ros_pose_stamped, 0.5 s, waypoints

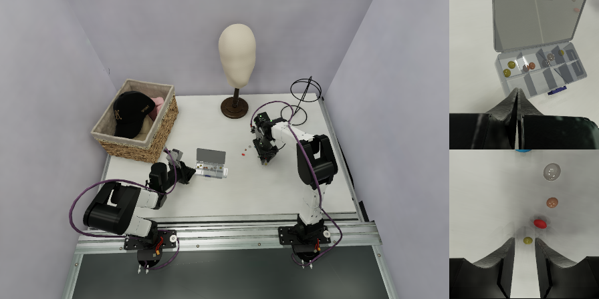R 337 -186 20, 11 3 -99, 29 -96 0, 24. L 284 145 40, 73 -61 -32, -50 -78 37, 0. Camera -170 16 945, 53 -1 -85, -3 -100 0
right_pose: {position: {x: 0.3367, y: -0.1863, z: 0.0203}, orientation: {x: -0.988, y: -0.145, z: -0.057, w: 0.007}}
right_gripper: {position: 0.0239}
left_pose: {position: {x: 0.2842, y: 0.1454, z: 0.0395}, orientation: {x: 0.803, y: -0.119, z: 0.497, w: 0.306}}
left_gripper: {position: 0.0000}

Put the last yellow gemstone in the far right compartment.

right_pose: {position: {x: 0.3348, y: -0.1869, z: 0.0142}, orientation: {x: -0.988, y: -0.145, z: -0.051, w: 0.007}}
right_gripper: {position: 0.0241}
left_pose: {position: {x: 0.2776, y: 0.1499, z: 0.0251}, orientation: {x: 0.821, y: -0.111, z: 0.472, w: 0.300}}
